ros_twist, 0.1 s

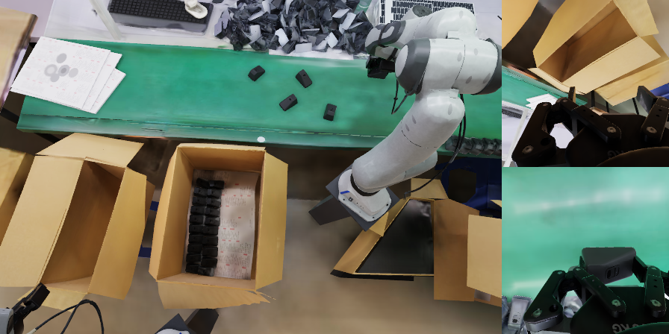R 300 -867 86, 1 2 -100, 74 68 1, 68. L 353 525 406, 50 -2 -87, 2 100 -1, 88. Camera 91 12 1198, 20 -17 -97, -64 -77 0

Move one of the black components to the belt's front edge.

right_twist: {linear: {x: 0.131, y: 0.252, z: 0.032}, angular: {x: -0.03, y: 0.00, z: 1.28}}
right_gripper: {position: 0.028}
left_twist: {linear: {x: 0.000, y: 0.000, z: 0.000}, angular: {x: 0.00, y: 0.00, z: 0.00}}
left_gripper: {position: 0.088}
